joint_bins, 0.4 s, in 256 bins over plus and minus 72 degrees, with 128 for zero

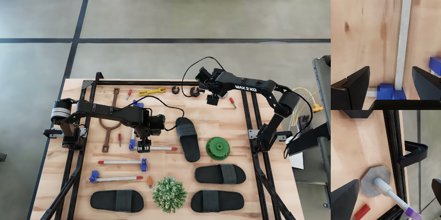R joints -38 101 66 -43 33 -30, 293 -246 103, 54 -19 -82, 81 -17 57, 78. L joints 3 106 77 -57 2 -1, 9 105 94, -4 -10 -99, -100 -6 4, 46. Camera -294 14 1054, 43 0 -90, 1 -100 0

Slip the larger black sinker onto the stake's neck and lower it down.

130 120 107 164 116 162 253 121 114 112 119 125 126 146
